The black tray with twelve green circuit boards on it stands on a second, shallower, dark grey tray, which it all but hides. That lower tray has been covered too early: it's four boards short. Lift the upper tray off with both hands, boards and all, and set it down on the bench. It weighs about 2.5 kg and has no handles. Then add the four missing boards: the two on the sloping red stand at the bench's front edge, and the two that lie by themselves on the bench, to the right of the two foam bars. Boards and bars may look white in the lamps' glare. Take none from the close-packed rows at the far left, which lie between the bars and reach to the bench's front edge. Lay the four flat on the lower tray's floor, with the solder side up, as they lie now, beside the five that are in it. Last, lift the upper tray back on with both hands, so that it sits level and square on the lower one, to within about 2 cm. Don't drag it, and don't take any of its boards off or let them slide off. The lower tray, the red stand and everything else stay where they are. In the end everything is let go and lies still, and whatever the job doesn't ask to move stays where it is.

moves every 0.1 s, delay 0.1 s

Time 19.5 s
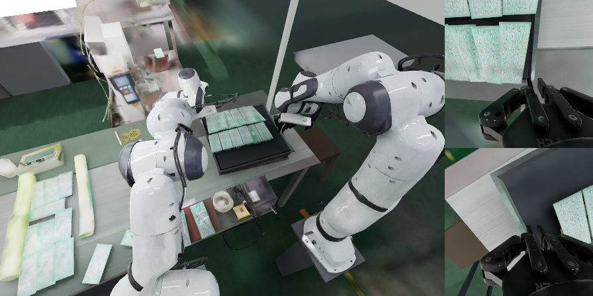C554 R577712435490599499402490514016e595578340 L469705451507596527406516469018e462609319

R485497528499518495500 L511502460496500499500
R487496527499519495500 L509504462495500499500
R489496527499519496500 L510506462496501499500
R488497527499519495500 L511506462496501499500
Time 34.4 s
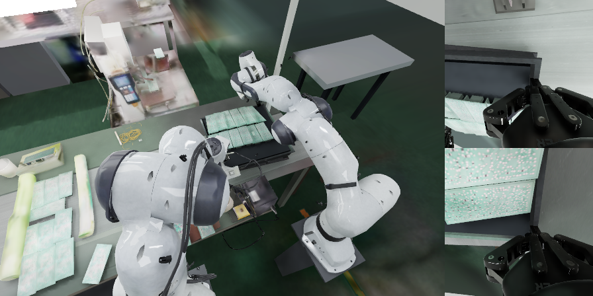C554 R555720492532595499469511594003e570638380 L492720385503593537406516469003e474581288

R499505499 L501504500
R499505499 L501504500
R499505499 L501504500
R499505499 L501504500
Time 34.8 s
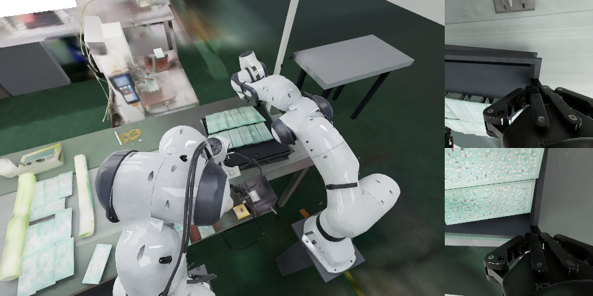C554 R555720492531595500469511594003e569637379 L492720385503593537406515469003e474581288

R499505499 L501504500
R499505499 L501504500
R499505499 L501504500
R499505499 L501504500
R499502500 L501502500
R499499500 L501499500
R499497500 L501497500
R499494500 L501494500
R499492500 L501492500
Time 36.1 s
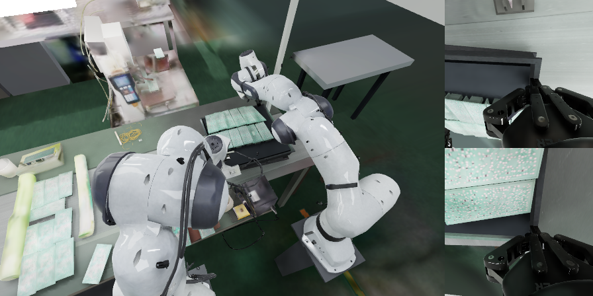C554 R555718492531595499469511594003e569636379 L492719384502593536406514469003e474580286

R500485501 L501487501
R500488501 L501490502
R500490501 L501492502
R500492501 L501494502
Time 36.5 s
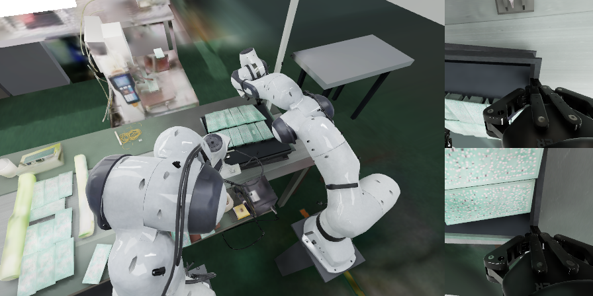C554 R555716492531595499469511594003e570635379 L492717384502593536406514469003e473579284

R500492501 L501494502
R500492502 L501494502
R500492502 L501494502
R500494501 L501495502
R500497500 L500498501
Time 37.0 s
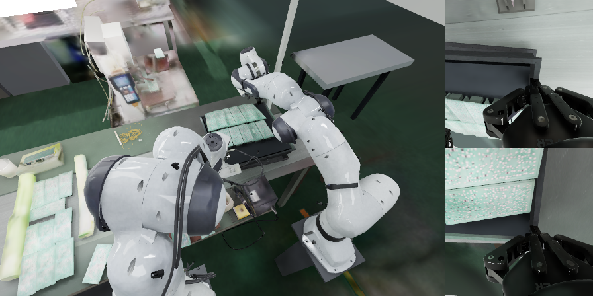C554 R555715492531595499469511594003e570635379 L493715385503593536406515469003e473579284

hold
hold
R494497497 L495498498
R489495494 L489496495
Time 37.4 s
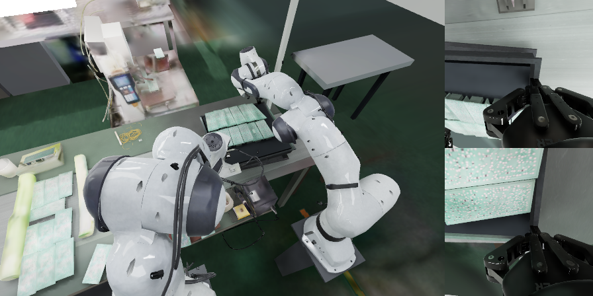C554 R554714492531595500469510594003e569634379 L492715385503593536406515469003e472578283

R484495489500501499497 L478496494501502500497
R484496486499503499497 L472496495501503500497
R488499485499505499497 L468498498501505500497
R490500484500506500497 L468498500500506499497
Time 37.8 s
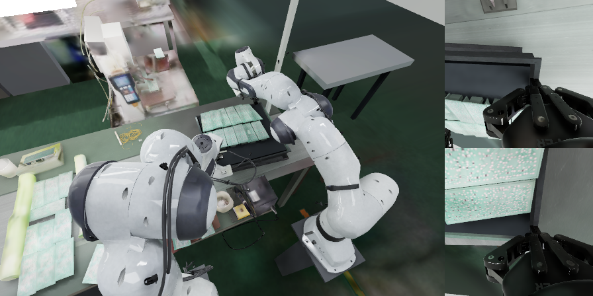C554 R549713489531595499471511595003e567633377 L485714383503593537405514471003e469577281

R489500485500506501497 L467499501500506499497
R486500485500506501497 L467500501500506499497
R484500488500506500497 L468500501500505499497
R485501489500505500497 L469501502500505499497
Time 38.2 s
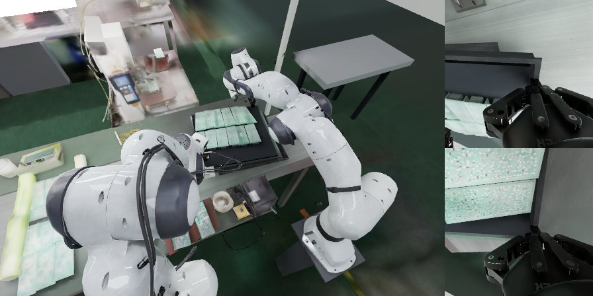C554 R543713481531595495480511597003e564629374 L468713382507593537403515481003e461577280

R486500490501506500497 L469500506500505499497
R489500489500506500497 L469500508500506500497
R491500489500507500497 L470500510500507499497
R491500488500507500497 L470500510500507499497
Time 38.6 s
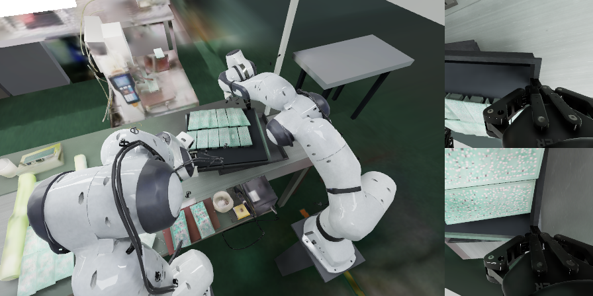C554 R537713477531595493488511599003e562628372 L455713384509593536402514489003e455577280

R489500489500507500497 L469501511500507499497
R488499489500507500497 L469501511499506499497
R487499490500506500497 L470501511499506499497
R485500490500506501497 L469500511499506499497
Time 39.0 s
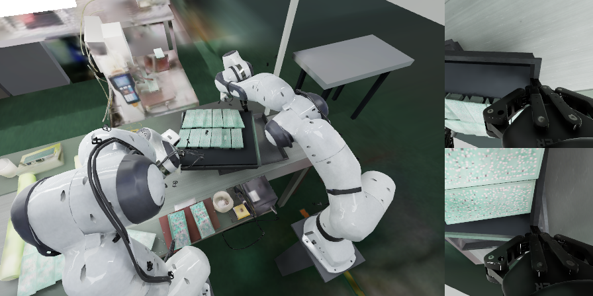C554 R533713472531595490498511599003e560628371 L441713388513593535401514499003e447580282

R484500490500506501497 L469501510500506499497
R484500489500506500497 L469501510500506499497
R484500488500507500497 L469501511499506499497
R484501487500507500497 L468500511499506499497
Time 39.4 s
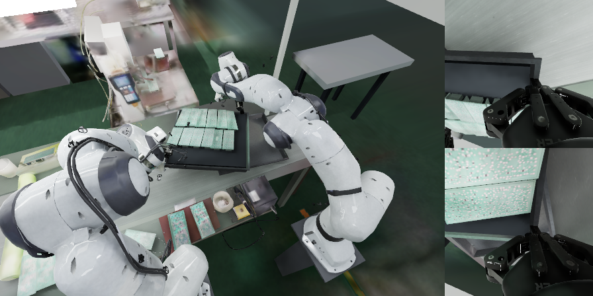C554 R526712467529595488507511599003e558628370 L428713392516593534401514508003e439582283

R484501485500507501497 L468500511499506499497
R484500484500507500497 L469501510500507499497
R482500482500507500497 L468501507499506499497
R480500482500506500497 L468501504499506499497
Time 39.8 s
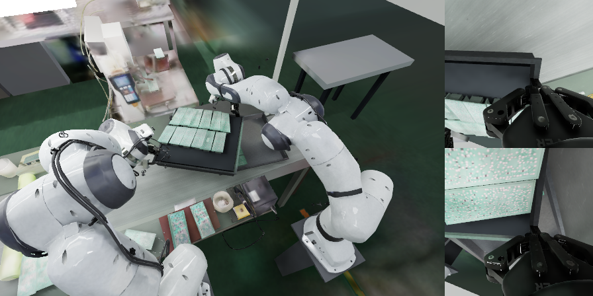C554 R520713462528595485516510598003e556627368 L416713395519593533402514516003e433586284

R477501480500505501497 L468501499499505499497
R476500479500504501497 L468501497499504499497
R476500477500504501497 L468501494499504499497
R477500476499505500497 L469501494499504499497
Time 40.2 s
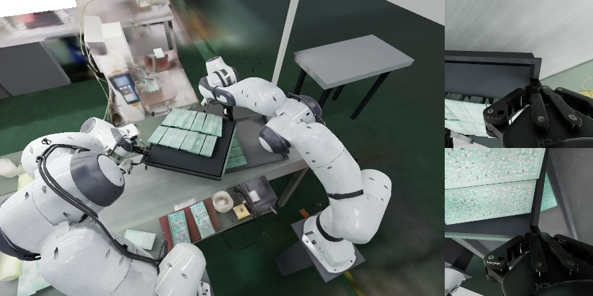C554 R511713454527595484523510597003e553625364 L402713395521593531404514523003e426589284

R478500475499505500497 L471502493499504499497
R478500474500505500497 L471502493500505499497
R478500474500505501497 L470501494500505499497
R477500473500505501497 L470501494499505498497
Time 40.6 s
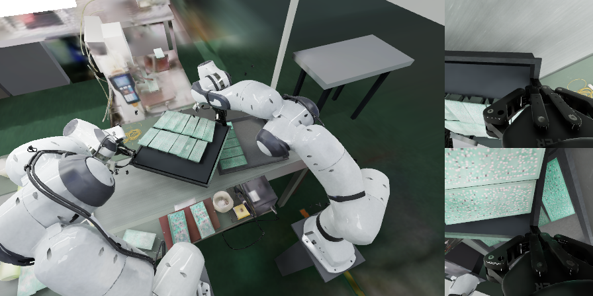C554 R500713442526595482530510595003e549623359 L387714392523593529406514530003e420593283

R477501475499506501497 L470501496499505498497
R478501476500506501497 L470501498499505499497
R477500475500506500497 L470501499499505499497
R478499475500506500497 L470501499499505499497
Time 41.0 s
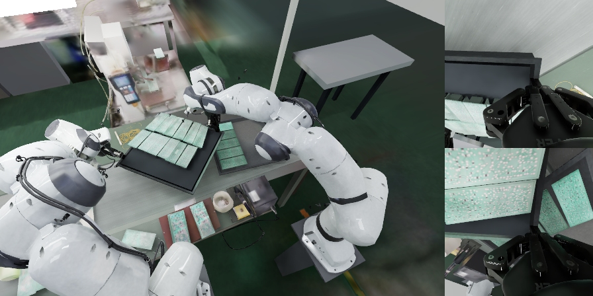C554 R491713431524595480537510592003e547621355 L374713390525593528408514538003e415598283

R478499477500506500497 L472501500499505498497
R479500479499506501497 L474502500499505498497
R482500481499505501497 L477502501499504499497
R483500483499505501497 L479502501499504499497
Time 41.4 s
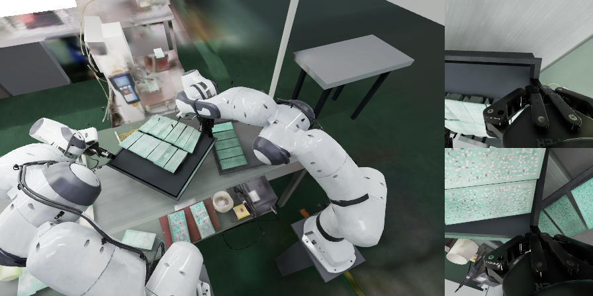C554 R482713422523595478544510589003e544620351 L362714390527593525411514544003e409604285

R486503485500504500497e492504491 L483505501499504499497
R487507486500504500497e491506490 L485509501499504499497
R492513492 L491514500
R495516497 L495517499
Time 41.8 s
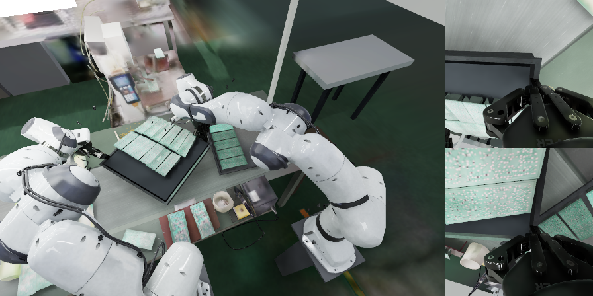C554 R476715416522595478548509587003e542621348 L354715390529593524414514549003e406610287

R499516501 L500517499
R500515501 L501516500
R499513500 L500515499
R500512500e494510497 L501514499
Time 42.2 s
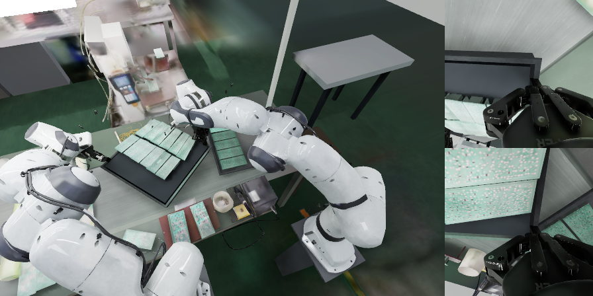C554 R475721415522595478548509587003e540624347 L354721390529593524414514549003e404614288

R500507501e494509496 L501509499
R500506501 L501508500
R500505500 L501508499
R501506501 L502509500
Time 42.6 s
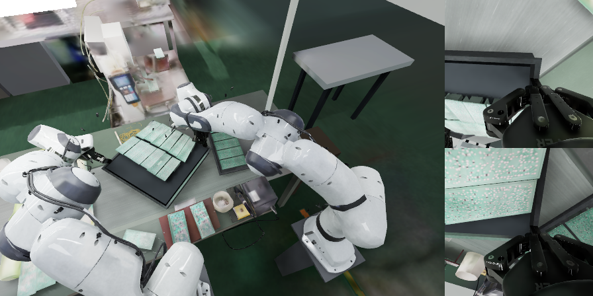C554 R475724415522595478548509587003e538626346 L354725390529593524414514549003e403616288

R500506501 L501508500
R499505500 L500506499
R500504500 L501505499
R500504501e496508497 L501506499
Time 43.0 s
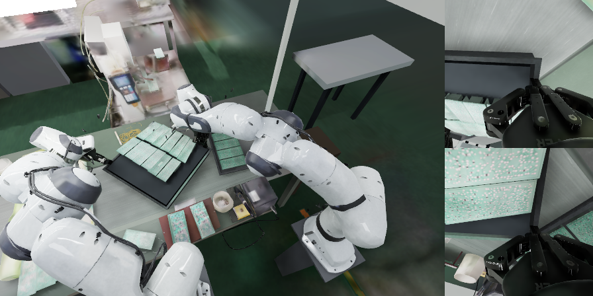C554 R475726415522595478548509587003e538627346 L354727390529593524414514549003e403617289

R501505501e495508496 L501507500
R500505500 L501507499
R501503500 L501505499
L502503499
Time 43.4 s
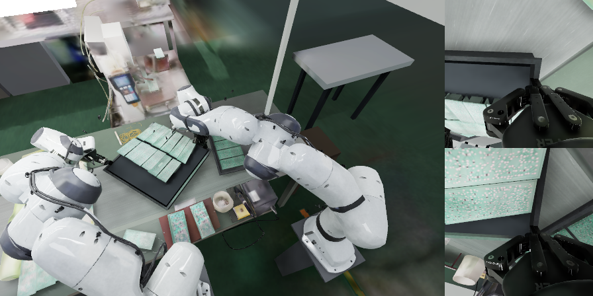C554 R475728415522595478548509587003e537629345 L353728390529593524414514549003e403617289

L502503499
L502503499
L502503499
L502503499
L502503499
L502503499
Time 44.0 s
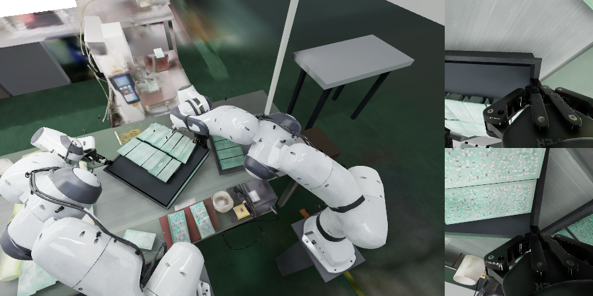C554 R475728415521595477549510587003e537629345 L354728390529593524414514549003e403617289

L501503499
L501503499
R501501500500500500514 L500502500499500499514
R502501500500500500505 L499501502499500500505
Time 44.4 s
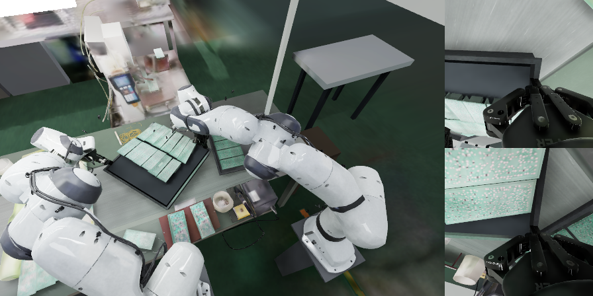C554 R475728416521595477549510587003e537629345 L354728390529593524414515549004e403618289

R502500500 L499500502
R499501498499500500495 L499500501500500501495
R500489500 L497488500
R500477502 L496475500
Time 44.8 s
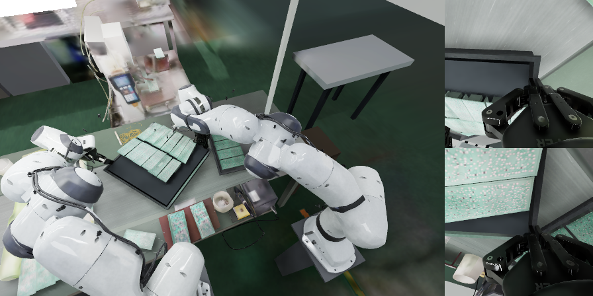C554 R476727416522595477549510587008e537628345 L353727391529593523414515549008e403617290

R499469494500498501509e499484487 L499468490500499500511
R500470485500497501509e498478480 L502472479500498500511
R500486481500490501510 L504490467501496501512
R500498483500483502500 L506500465502496501500
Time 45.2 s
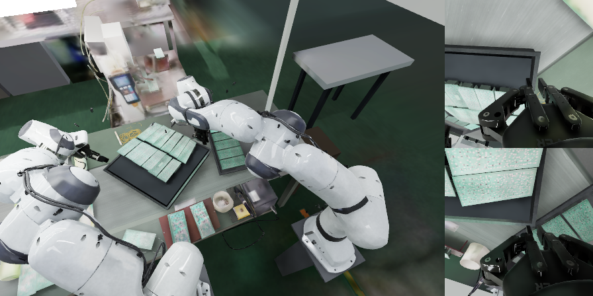C554 R476715413522595477545511589017e537623341 L353716386529593523413515547020e405610286

R501505483500481503507 L509507465502496501508
R500504476499482503500 L508505465501496501500
R499500470499482503507 L507503465501497502507
R500501471499481503500 L508503465501497502500
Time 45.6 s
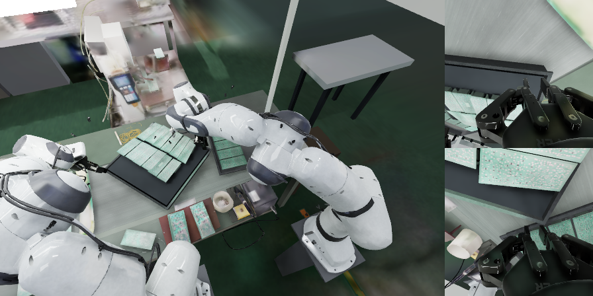C554 R477715405524595482519514597024e537616333 L355717371526593526410514542029e409600277

R501503473499481503508 L508504465502496502507
R501503473499482503500 L508504464502496502505
R500502472499482504507 L507503464501496502508
R501502472500481504500 L507503465501497502500
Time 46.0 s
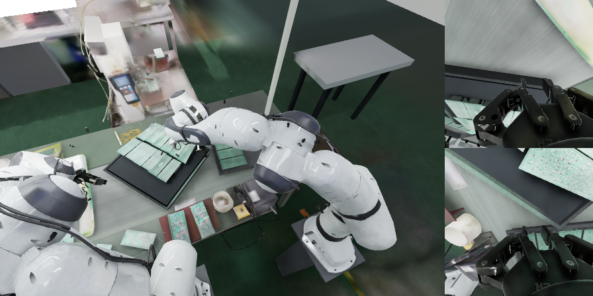C554 R477715394525596486491516598033e539608324 L358718357523593528408511537038e414592270

R501502472500481503507 L507503466501497502506
R500502472499482503500 L508504465501496501500
R500502473499482503507 L507504464501496502507
R501502474499481503500 L507503465501496502505
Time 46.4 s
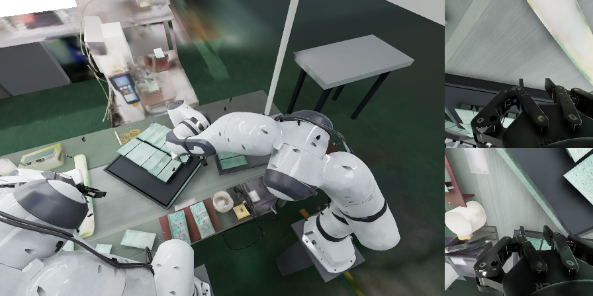C554 R477715383524597491464517592040e544600317 L361719343520593530406510532045e420586265

R501502472499481503508 L508504464501496502508
R500502471499482504500e516483493 L508504464501497502505
R501502473500482504508e517483494 L506504465501497502507
R501501473500481503500 L507503465501496502500
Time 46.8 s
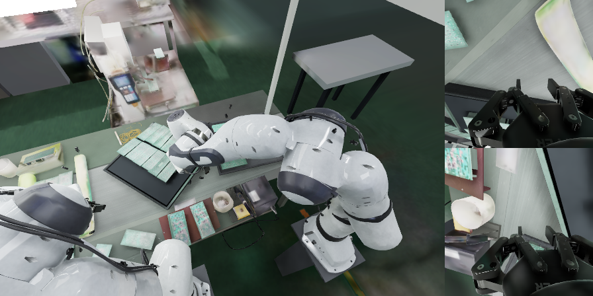C554 R477715372521598496439516578049e549594313 L363721329516593532404508527055e426582261

R500501472499481503507 L507503465501496502507
R499502472499481503500 L508503464501497502500
R500502473499482504507 L507504464501497501507
R501501473499482503500 L506503465501496502500
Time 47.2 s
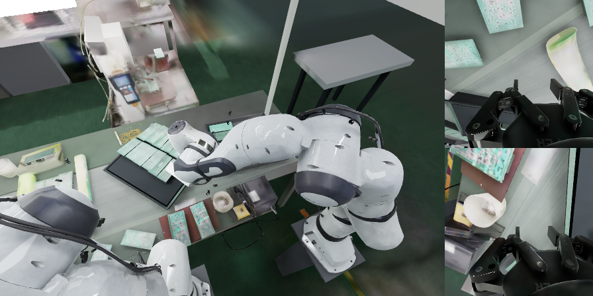C554 R477715361518598500419515557057e555589310 L366722315513593534403506522063e432578258

R500502472499481503507 L507504464500496502508
R500501472499481503500 L508504464500496502500
R500502472499482504508 L507503465500497501507
R501501472499482504500 L505503466501497502500
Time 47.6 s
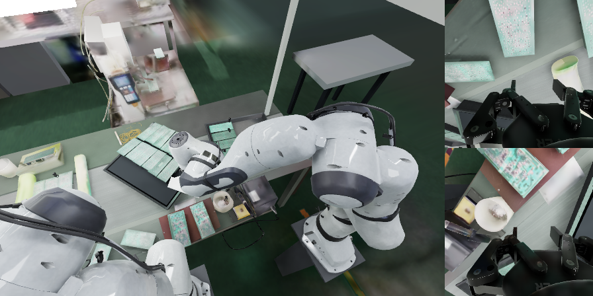C554 R477715350514599502406512533065e560585308 L369723301510593536401504516071e437576256

R501501473499482503507 L506503470501497502507
R501501472499482503500 L507503472500497501500
R500501474499482503507 L506503474500497501506
R500502474499482504500 L504503476500497501500
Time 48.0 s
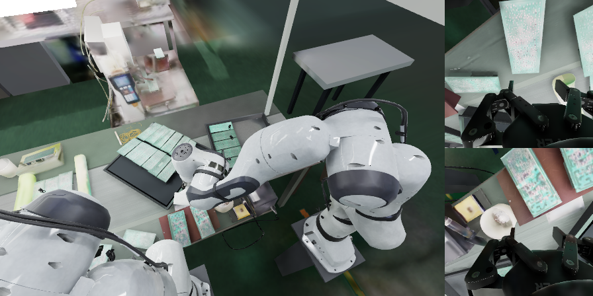C554 R477715340509600503401509506073e564582307 L371724289507593537401503512078e440575254

R500502478499482503507 L505503478501496502510
R500502481499482503500 L505503480500496502506
R500502485499482503507 L505504481500497502505
R500502486499482504500 L505506482
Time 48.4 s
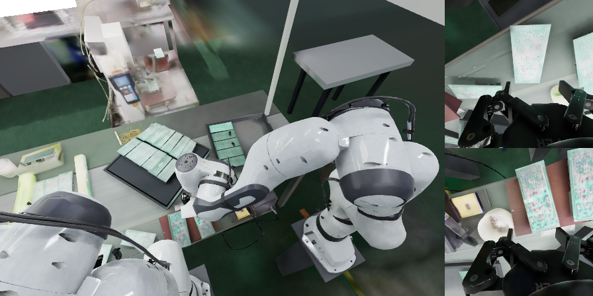C554 R477715332504600504402505479081e567580306 L372725281503592538400501506088e442574253

R501502487499483503506 L503506484
R500502488499484503500 L503507486
R500503487499491502500 L503509489
R500505485 L503510489
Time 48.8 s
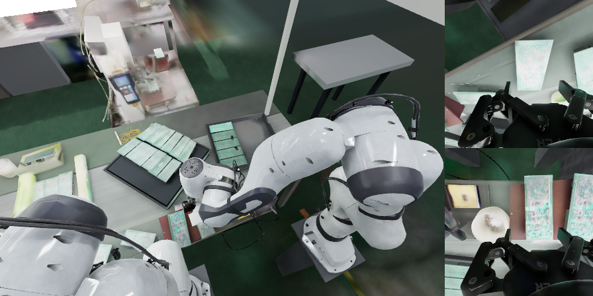C554 R477716327500600503410501457087e569579306 L374727276503592538400501506088e441574252

R500506484 L502511493
R499506485 L502511496
R500508488 L501510499
R499509490 L501509500
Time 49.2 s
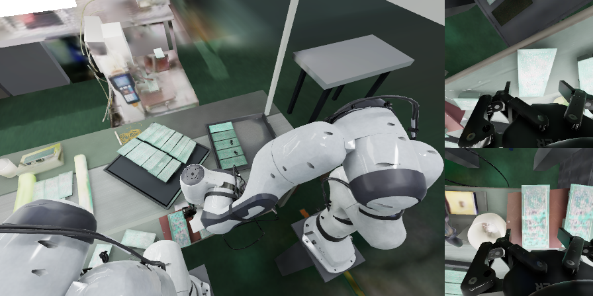C554 R478718322500600503410501456087e569579305 L374731274503592538400501506088e438575251

R499506493 L500506500
R499506495 L500503499
R499507496 L500502498
R499508496 L500501498
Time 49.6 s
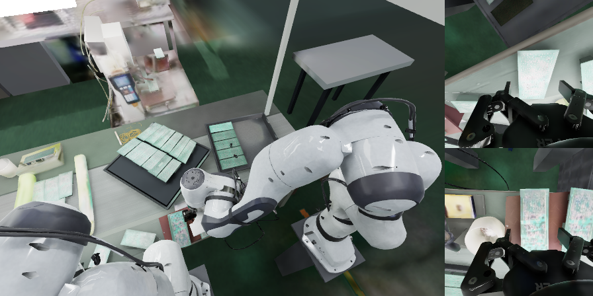C554 R478720320500600503410501456087e568580305 L374732274503592538400501505088e436576250

R499508496 L501501498
R499507497 L501501498
R499506498 L501501498
R499504498
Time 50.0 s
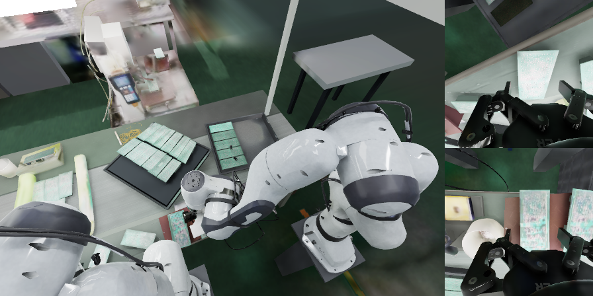C554 R478722320500600503410501456087e566581304 L374732274502592538400500506088e436576250

R499501498
R499500497
R500501497
R500501497
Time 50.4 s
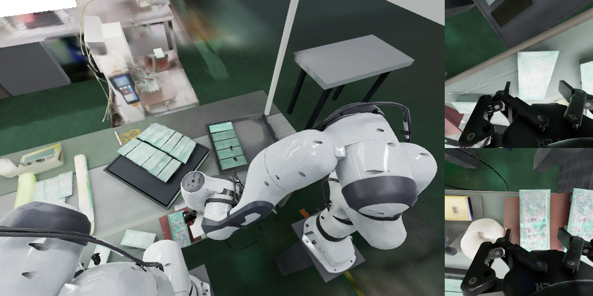C554 R477723320499600503410501456087e566581304 L374732274502592538400500506088e436576250

hold
hold
hold
R499505499 L499503498
R498509497 L497506497
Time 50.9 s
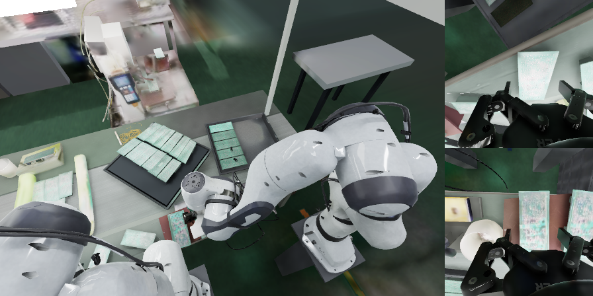C554 R477723319499600502410500456087e566581304 L374732274502593538400500506088e436576250

R498512498 L497510499
R498511499 L498510502
R498506501 L499506503
R498505501 L499504503
